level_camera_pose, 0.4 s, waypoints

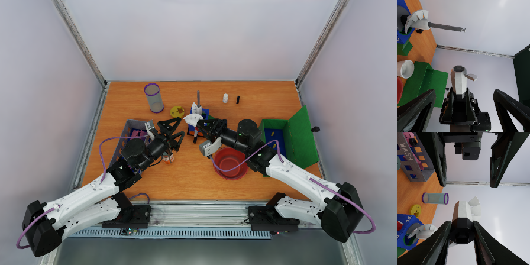R 0 658 414, -85 12 51, -9 -99 8, 27. L -79 654 405, 67 0 74, -10 -99 9, 77. Camera 966, -1 86 51, 100 1 0
R500665354415512551491401508027 L480664351567500574490401509077

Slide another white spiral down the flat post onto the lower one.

R500664354415510551492401507020 L480664351567500574490401509078
